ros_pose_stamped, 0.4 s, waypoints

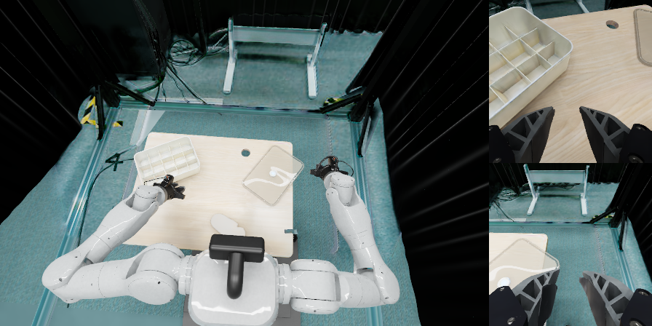R 486 -334 224, 71 0 -70, 0 -100 0, 29. L 381 297 124, 55 -25 -80, -34 -94 6, 29. Camera -27 -16 1273, 43 2 -90, 8 -100 1
right_pose: {position: {x: 0.4861, y: -0.3340, z: 0.2241}, orientation: {x: -0.923, y: 0.001, z: -0.385, w: 0.001}}
right_gripper: {position: 0.0292}
left_pose: {position: {x: 0.3810, y: 0.2972, z: 0.1237}, orientation: {x: 0.935, y: -0.156, z: 0.308, w: 0.081}}
left_gripper: {position: 0.0292}

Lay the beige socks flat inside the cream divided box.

right_pose: {position: {x: 0.4858, y: -0.3342, z: 0.2239}, orientation: {x: -0.923, y: 0.001, z: -0.384, w: 0.001}}
right_gripper: {position: 0.0299}
left_pose: {position: {x: 0.3098, y: 0.1579, z: 0.0865}, orientation: {x: 0.879, y: -0.378, z: 0.254, w: 0.144}}
left_gripper: {position: 0.0303}
